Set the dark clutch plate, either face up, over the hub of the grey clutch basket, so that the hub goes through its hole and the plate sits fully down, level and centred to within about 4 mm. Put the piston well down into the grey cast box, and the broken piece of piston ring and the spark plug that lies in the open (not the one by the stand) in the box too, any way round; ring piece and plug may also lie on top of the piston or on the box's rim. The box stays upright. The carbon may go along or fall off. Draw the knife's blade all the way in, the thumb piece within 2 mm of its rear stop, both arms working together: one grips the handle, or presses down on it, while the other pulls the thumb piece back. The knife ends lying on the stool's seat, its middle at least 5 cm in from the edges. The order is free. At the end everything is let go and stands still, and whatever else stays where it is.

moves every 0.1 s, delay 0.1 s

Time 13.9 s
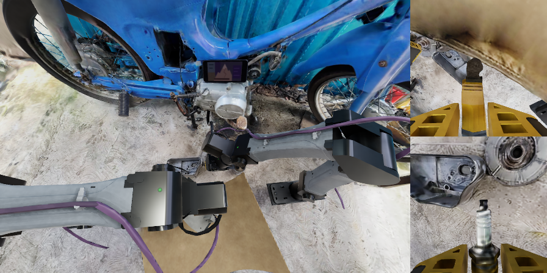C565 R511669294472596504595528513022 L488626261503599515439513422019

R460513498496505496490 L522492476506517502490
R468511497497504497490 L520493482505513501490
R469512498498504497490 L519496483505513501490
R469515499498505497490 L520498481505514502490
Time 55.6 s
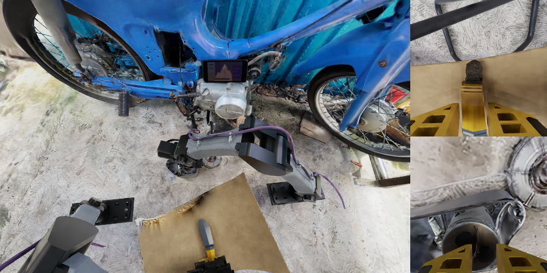C565 R491683302506599516599495490015 L509635220508597522403512480019

R496484500 L502504499
R499494499 L502504499
R501502498 L502504499
R501504498 L502504499
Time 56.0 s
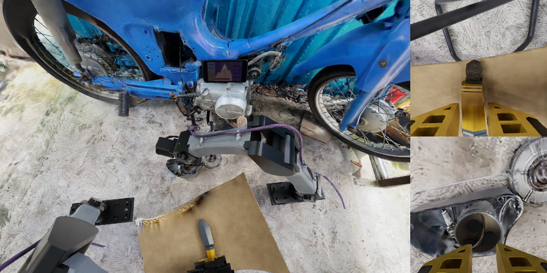C565 R489677302503599516599499490015 L509635220508597522403512480019

R501504499 L502504499
R501504500 L502504499
R501504500 L502504499
R501504500 L502504499
R501504500 L502504499
R501504500 L502504499
R501504500 L502504499
R501504500 L502504499
R514504493498495500500 L502504499
R527505486496490500500 L502504499
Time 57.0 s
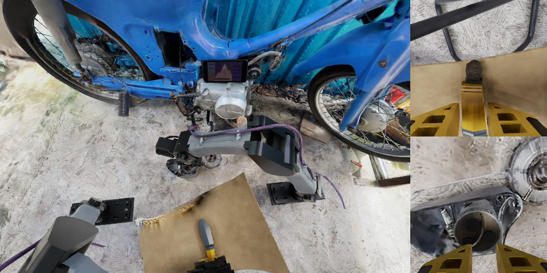C565 R490677302503599516599498490015 L509635220508597522403512480019

R526501486496490501500 L502504499
R519488489497487507500 L502504499
R515480491498485512500 L502504499
R514482492498487511500 L502504499
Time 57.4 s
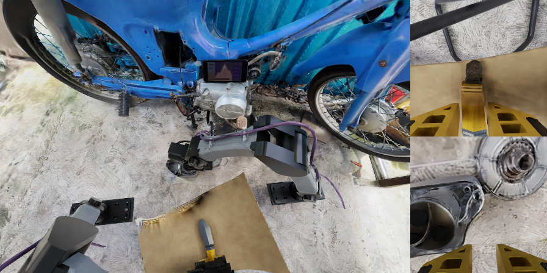C565 R503680297507599511600493500015 L509635220508597522403512480019

R515480496499485513500 L502504499
R517480499500484515500 L502504499
R518482500500485513500 L502504499
R517479503503483515500 L502504499
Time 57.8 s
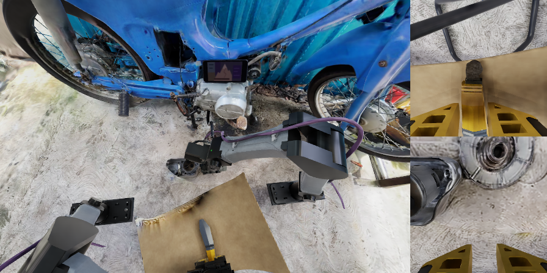C565 R513676293499600508599500513015 L509635220508597522403512480019

R517479505505480517500 L502504499
R514484505504484514500 L502504499
R512486507506482515500 L502504499
R511490508508480516500 L502504499
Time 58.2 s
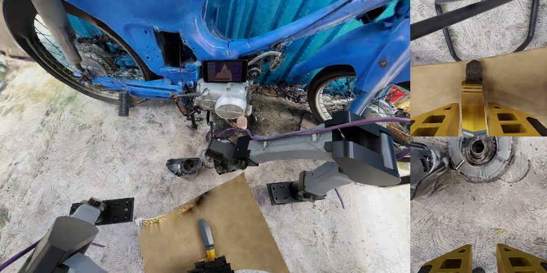C565 R523671294488599509596510528015 L509635220508597522403512480019

R520496507511477516540 L502504499
R519497509512476516540 L502504499
R512501512514474517540 L502504499
R509504514515473517538 L502504499
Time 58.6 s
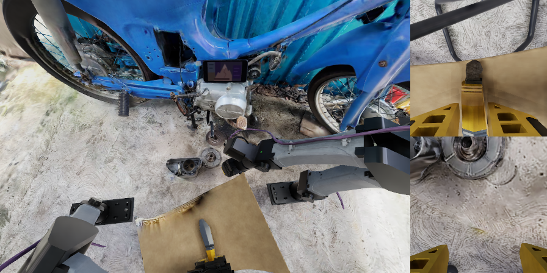C565 R535672294477597511588516546059 L509635220508597522403512480019

R506508516515472517528 L502504499
R502509518516472517509 L502504499
R495509522516471517500 L502504499
R492510524516471516500 L502504499
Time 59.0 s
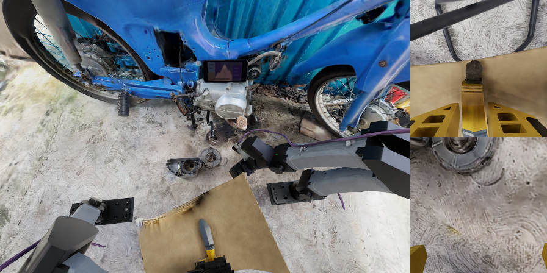C565 R544679297466593513574518564092 L509635220508597522403512480019

R490513528516471515500 L502504499
R488513530516471515500 L502504499
R484512535516470515500 L502504499
R481511539516470515500 L502504499
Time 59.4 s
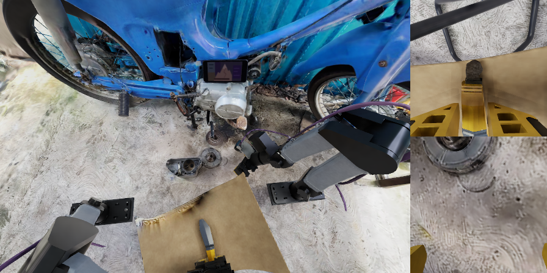C565 R548687303458590510558518579092 L509635220508597522403512480019

R475508547517470515500 L502504499
R473507550517470515500 L502504499
R477504538514475513500 L502504499
R479504534512476512500 L502504499
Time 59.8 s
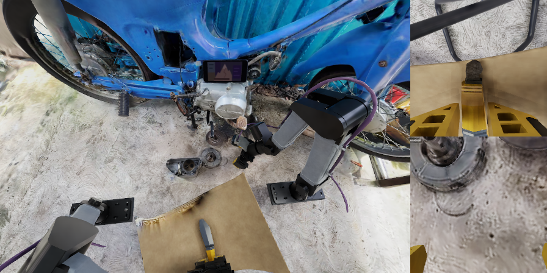C565 R544693316449585508537514592092 L509635220508597522403512480019

R481505531509476511500 L502504499
R482505529507478509500 L502504499
R482503529506479509500 L502504499
R482501522504479509500 L502504499
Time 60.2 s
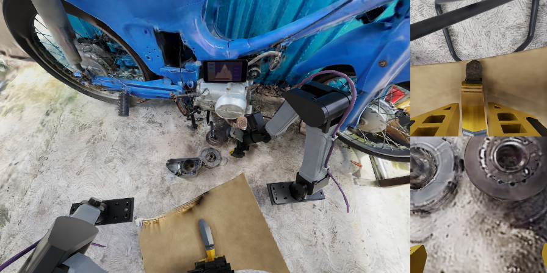C565 R539695330441580506518505598092 L509635220508597522403512480019

R483501519502480509500 L502504499
R489501508500486507500 L502504499
R490504502499488507500 L502504499
R489507498498490506500 L502504499
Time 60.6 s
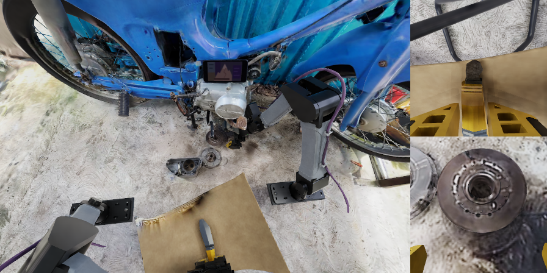C565 R534695339436577502502500600092 L509635220508597522403512480019

R487508502499491506500 L502504499
R490504501499493506500 L502504499
R491505497499495505500 L502504499
R491507494498496504500 L502504499
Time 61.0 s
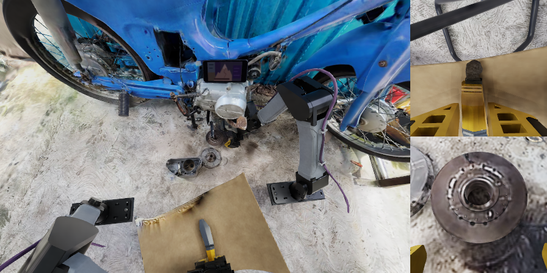C565 R532697341434575498496499600092 L509635220508597522403512480019

R491510494498497504500 L502504499
R490509496498498504500 L502504499
R488508497499498504500 L502504499
R487507499500498505500 L502504499
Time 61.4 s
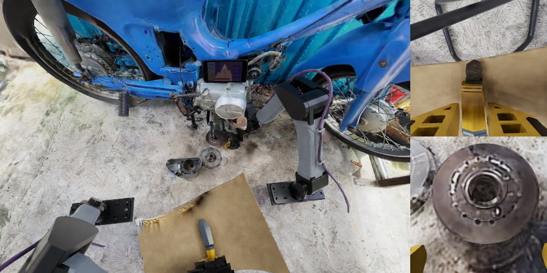C565 R532700339435576496495501600092 L509635220508597522403512480019

R488505500500498505500 L502504499
R490503501500499505500 L502504499
R491500501500499505500 L502504499
R491500501500499505500 L502504499
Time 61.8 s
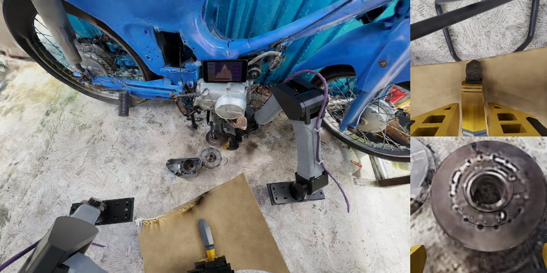C565 R531701339435576495494501600092 L509635220508597522403512480019

R491500501500499505500 L502504499
R491500500500499505500 L502504499
R492499499500499504500 L502504499
R495499499499500503500 L502504499
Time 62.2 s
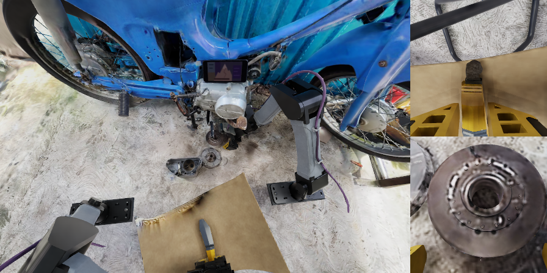C565 R530701339433574495494501600092 L509635220508597522403512480019

R497499500 L502504499
L502504499
L502504499
L502504499
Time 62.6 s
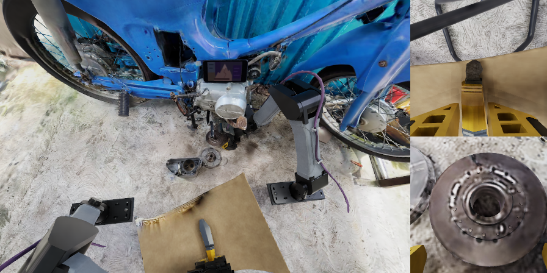C565 R529701339431573495494501600092 L509635220508597522403512480019

L502504499
L502504499
R494503501 L502504499
R487505502 L502504499
R484504502 L502504499
R485503500 L502504499
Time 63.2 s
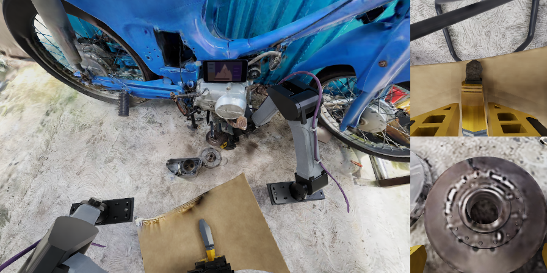C565 R527702339431572494493502600092 L509635220508597522403512480019

R488500501 L502504499
R490500502 L502504499
R494501501501501498460 L502504499
R497502501501501498460 L502504499
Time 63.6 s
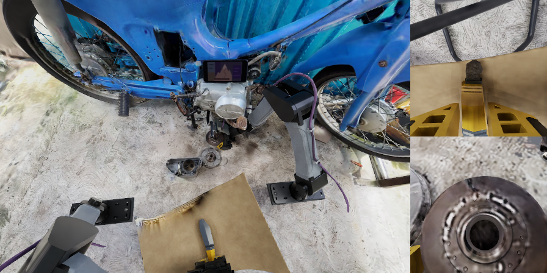C565 R522701339430572494493502600092 L509635220508597522403512480019

R498502501502500498460 L502504499
R498502501 L502504499
R498502501 L502504499
R498492501 L502504499
R499482501 L502504499
R499482501 L502504499
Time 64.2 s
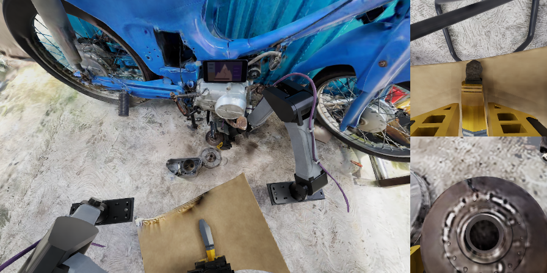C565 R522701339431572494493502600091 L509635220508597522403512480019

R499483501 L502504499
R500483501 L502504499
R500483501 L502504499
R500483501 L502504499
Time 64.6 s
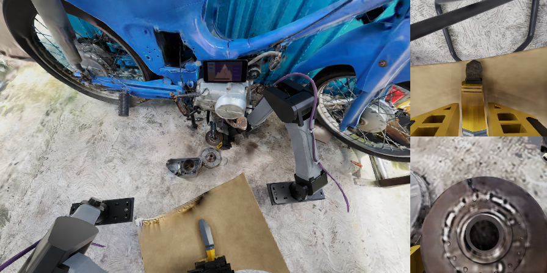C565 R522701339432573494493502600091 L509635220508597522403512480019

R499483501 L502504499
R499484502 L502504499
R496485505502500503490 L502504499
R495488507503500503490 L502504499
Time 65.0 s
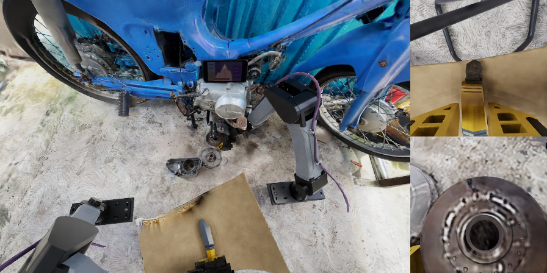C565 R523700338434575493494503600091 L509635220508597522403512480019

R497493504502500503490 L502504499
R498497502 L502504499
R499499501 L502504499
R498499502 L502504499
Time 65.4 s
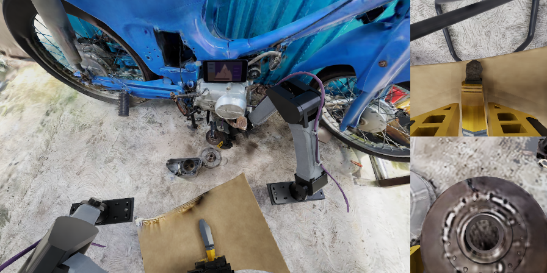C565 R522698339433574495494502600091 L509635220508597522403512480019

R498498502 L502504499
R498498502 L501504499
R498499501 L502504499
L502504499
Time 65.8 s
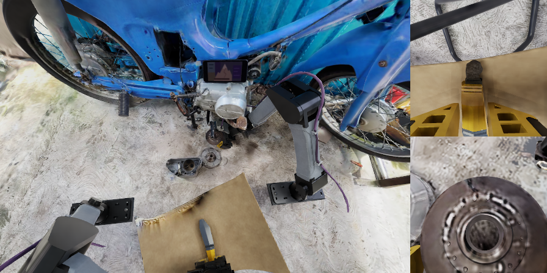C565 R522697339433574495494501600091 L509635220508597522403512480019

L502504499
L502504499
L502504499
L502504499
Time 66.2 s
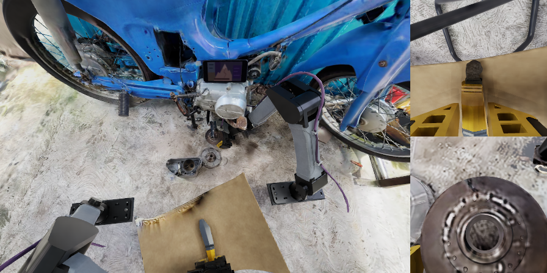C565 R521697339432573495493500600091 L509635220508597522403512480019

R509500492499505499490 L502504499
R516499484499510499490 L502504499
R522495477499514499490 L502504499
R521490482502516500490 L502504499
R517483489506518500490 L502504499
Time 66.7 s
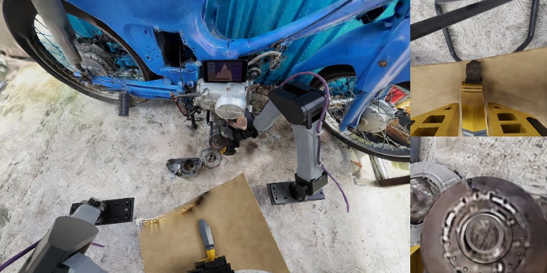C565 R528698329432574495501507600091 L509635220508597522403512480019

R515480491508518500490 L502504499
R513478488508518500490 L502504499
R510478484508518500490 L502504499
R505484494508514500490 L502504499
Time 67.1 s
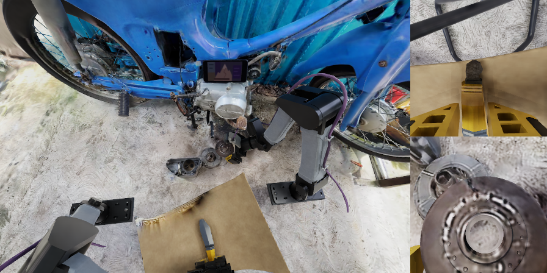C565 R534692319433574505516507598091 L509635220508597522403512480019

R501484495508514500490 L502504499
R498481494509516500490 L502504499
R498483496508513499490 L502504499
R489486496507514500490 L502504499
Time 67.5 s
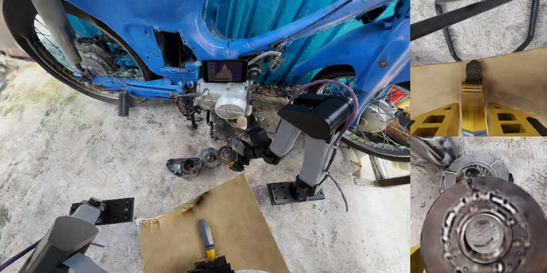C565 R535688309434575511524507597091 L509635220508597522403512480019

R479489500508517500490 L502504499
R468492505508520499490 L502504499
R464493512508520500490 L502504499
R472492526508521501490 L502504499
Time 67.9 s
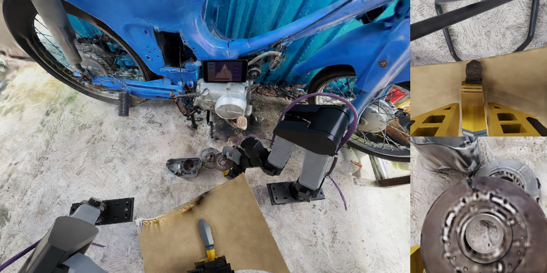C565 R528687301436576514528507596091 L509635220508597522403512480019

R476494537509522501490 L502504499
R483499536508520499490 L502504499
R485502531507518497490 L501504499
R489504525506514497490 L502504499
